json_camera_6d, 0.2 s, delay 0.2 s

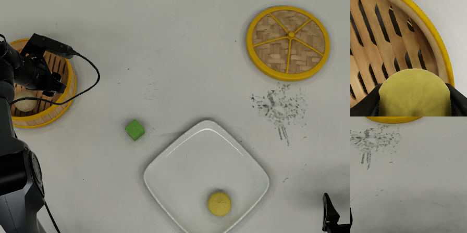R 369 170 909, -7 -68 73, 100 -7 3, 100. L -295 -78 1026, 18 13 98, 90 37 -21, 45. Camera 1013, 0 -35 -94
{"right": {"position": [0.369, 0.170, 0.909], "rotation": [-0.033, -0.728, -0.685, 0.997, -0.073, 0.030], "gripper": 0.100}, "left": {"position": [-0.295, -0.078, 1.026], "rotation": [0.388, -0.920, 0.056, 0.905, 0.368, -0.214], "gripper": 0.045}}

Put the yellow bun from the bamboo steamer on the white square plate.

{"right": {"position": [0.369, 0.170, 0.909], "rotation": [-0.033, -0.727, -0.685, 0.997, -0.073, 0.029], "gripper": 0.100}, "left": {"position": [-0.302, -0.092, 1.007], "rotation": [0.384, -0.923, 0.005, 0.911, 0.378, -0.168], "gripper": 0.038}}
